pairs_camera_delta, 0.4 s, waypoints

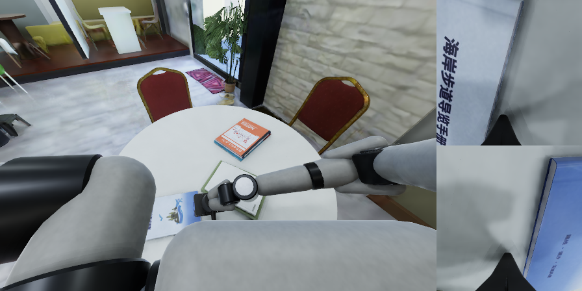R -53 233 578, -30 50 81, -94 -1 -34, 0. L -293 261 552, 35 60 72, -84 54 -4, 0. Base. Camera 590, 0 -69 -72

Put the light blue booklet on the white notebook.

R: position x=-10 y=+2 z=-4 rotation rx=-0.1 ry=-1.1 rz=+0.0 | L: rotation rx=-0.1 ry=-0.2 rz=+0.5 | base forward=+0 left=+0 turn_left=+0.0
